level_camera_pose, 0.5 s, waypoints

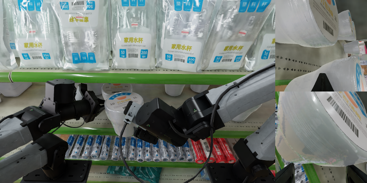R 11 372 361, -46 51 73, 43 -60 68, 62. L -124 371 449, 63 36 69, 47 -88 4, 0. Camera 512, 0 57 82, 100 0 0
R503593340454551573543440568062 L469593362563536569547412504000

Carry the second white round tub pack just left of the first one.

R509594341449553567535442573062 L479588361568532566540408503000
